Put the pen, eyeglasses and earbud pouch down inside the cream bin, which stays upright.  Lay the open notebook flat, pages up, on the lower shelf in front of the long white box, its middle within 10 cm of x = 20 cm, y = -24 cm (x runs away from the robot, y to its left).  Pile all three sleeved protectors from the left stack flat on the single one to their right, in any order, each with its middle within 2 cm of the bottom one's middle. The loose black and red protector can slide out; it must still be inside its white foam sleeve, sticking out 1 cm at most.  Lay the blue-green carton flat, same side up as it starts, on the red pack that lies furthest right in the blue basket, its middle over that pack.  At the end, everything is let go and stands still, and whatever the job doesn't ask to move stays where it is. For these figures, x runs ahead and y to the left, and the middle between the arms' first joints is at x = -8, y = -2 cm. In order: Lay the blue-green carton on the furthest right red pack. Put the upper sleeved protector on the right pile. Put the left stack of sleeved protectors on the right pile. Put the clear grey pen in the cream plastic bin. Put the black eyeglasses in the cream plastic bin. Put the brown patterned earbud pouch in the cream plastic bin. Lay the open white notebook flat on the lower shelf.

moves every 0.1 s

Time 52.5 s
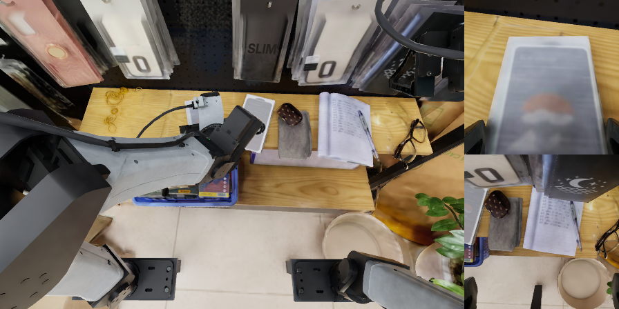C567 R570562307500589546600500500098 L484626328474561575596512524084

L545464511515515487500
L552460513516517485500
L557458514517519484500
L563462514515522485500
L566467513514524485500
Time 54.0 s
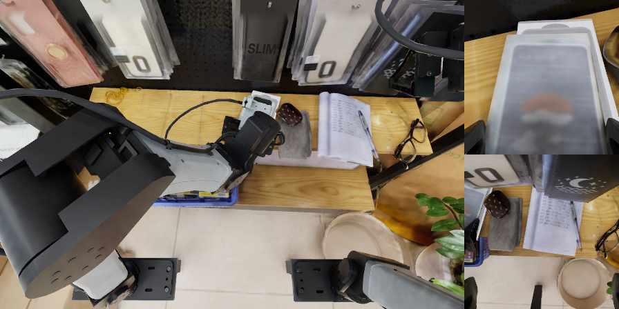C567 R570562307500589546600500500098 L515630331522558579595504471084

L513494510507501492500
L512497508506501493500
L510499507505501493500
L508500506504501494500
L505497505504499495500
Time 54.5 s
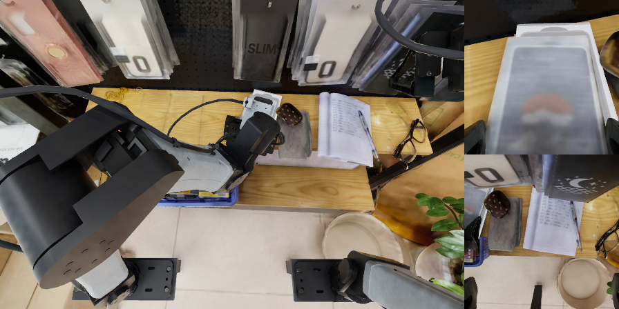C567 R570562307500589546600500500098 L516631332524556580595502470084

L502493505505497497500
L502493505505497497500
L503494504504497496500
L503493504504497496500
L503494504504497496500
L503493504504497496500
L503493504505497496500
L503493504505497496500
L503493505504497496500
L502494505504497496500
L502494505504497496500
L503493504505497496500
L503494504504497496500
L503494504504497496500
L499498502502498499500
L496503499499500501500
L494501497
L491499496500499500500
L488499495
L487499494
L488499493
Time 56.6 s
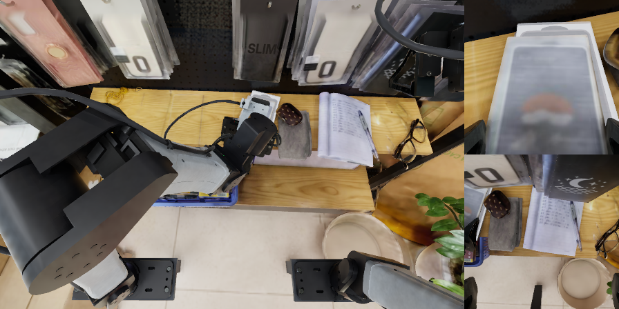C567 R570562307500589546600500500098 L514631331524556579595502470084

L488499493
L490499495
L493499497
L500485501504499497500
L506471504508500495500
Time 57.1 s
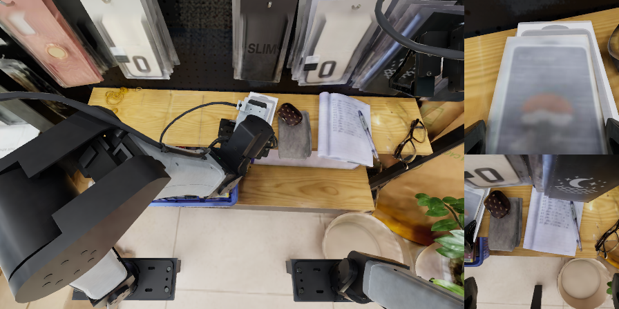C567 R570562307500589546600500500098 L513631329523557579595503470084

L506465504509500494500
L507459505510500493500
L509464511510499492500
L513468517510498491500
L515469519510497490500
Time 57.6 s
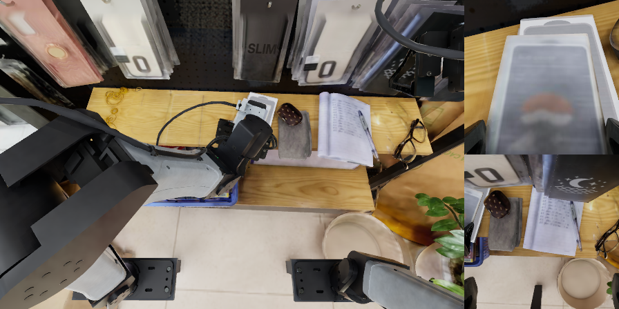C567 R570562307500589546600500500098 L511630328522559578595506469084

L517471521510497489500
L518473523510497489500
L518475525510497489500
L518475525510497489500
L517476523510497489500
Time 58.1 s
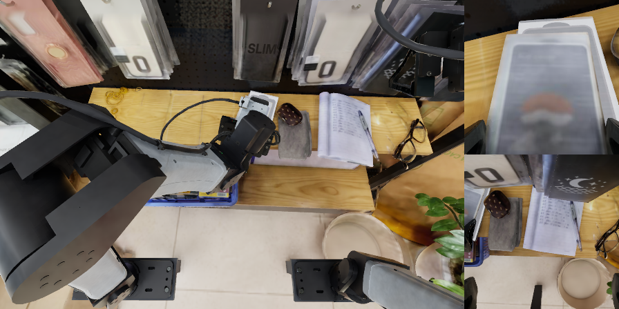C567 R570562307500589546600500500098 L513630331521559578595506469084

L515476520510497489500
L514476517510497489500
L514475515510498489500
L514474513510498489500
L514475513510498489500
L514475513510498489500
L514475513510498489500
L514475513509498489500
L514475513510498489500
L514475513510498490500
L514475513509498490500
L513475513509498490500
L513475514510498490500
L513475513509498490500
L513475513509498490500
L513475514509498490500
L513475514510498490500
L500500500500500500500
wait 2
L502498501
L503495502502499498500
L504488506503498495500
L505485507504498494500
L505485507504498494500
L505485507504498494500
L505486507504498495500
L505486507504498495500
L505486507504498495500
L505486507504498495500
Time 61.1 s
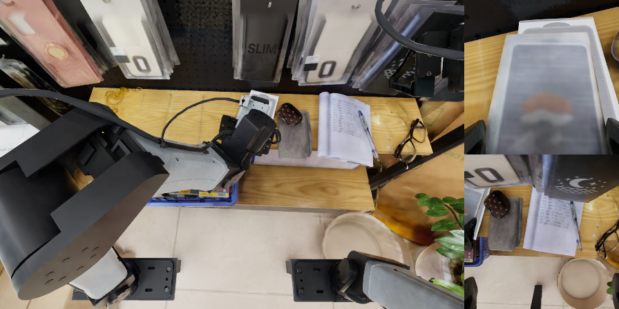C567 R570562307500589546600500500098 L513630331521559578595505470084

L505485507505498495500
L505486507504498495500
L505487507504499496500
L505487506504499496500
L505487506504499496500
L505486507504499496500
L505487506504499496500
L504487506504499496500
L505487506504499496500
L504487506504499496500
L504487506504499496500
L505487506504499496500
L505487506504499496500
L504487506504499496500
L504487506504499496500
L504487506504499496500
L505486506504499496500
L505487506504499496500
L504487506504499496500
L504487506504499496500
L504487506504499496500
L504487506504499496500
L504487506504499496500
L504487506504499496500
L504487506504499496500
L504488506504499496500
L504488506504499496500
L504488506504499496500
L504488506504499496500
L504488506504499497500
L504489505504499497500
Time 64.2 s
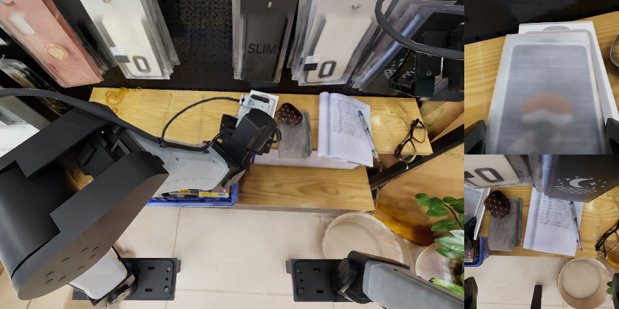C567 R570562307500589546600500500098 L513630332522558578596504471084

L503491504503499497500
L502493503502499498500
L502494502
L501494502
L501494502
L501495502
L501495502
L504500501501501500500
L507504501500501501500
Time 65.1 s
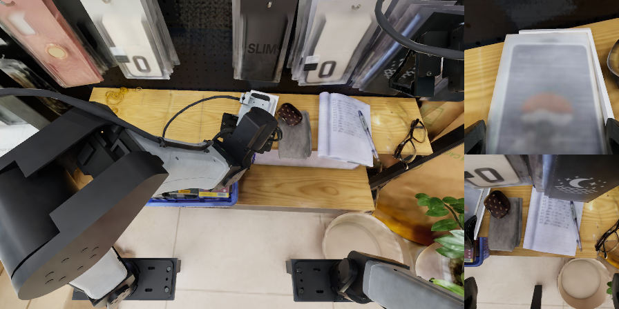C567 R570562307500589546600500500098 L514629332522557579596503471084

L511504503501502500500
L513505504502502499500
L511509504
L508513501500502500500
L504507501500501500500
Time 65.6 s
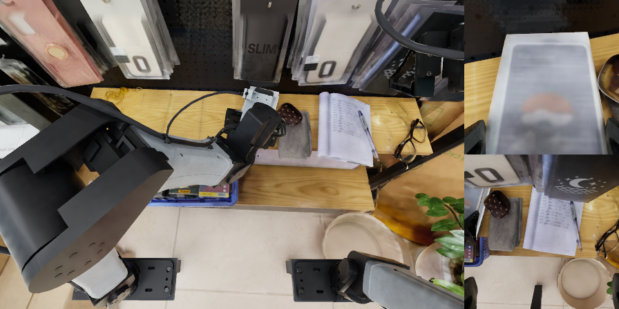C567 R570562307500589546600500500098 L517626335524554581596501471084

L502501501501500500500
L501502500
L502502499
L502503499
L503502499
L502503499
L502502499
L502503499
L502503499
L502502499
L503503499
L503503499
L502503499
L502502500
L501510498
L500517497499501501500
L499518497
L498523495498501502500
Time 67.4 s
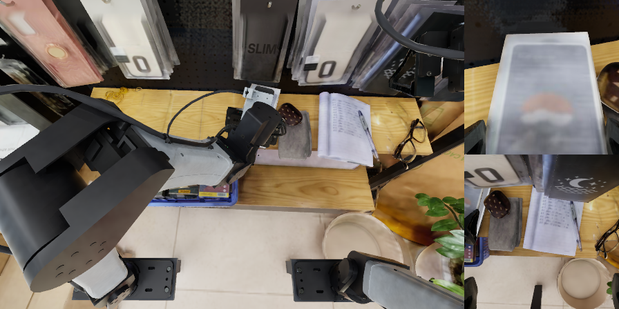C567 R570562307500589546600500500098 L518625336525552582596499471084

L497528493497501503500
L496530493497501503500
L495531492497501504500
L496522494497500503500
L497512496498500503500
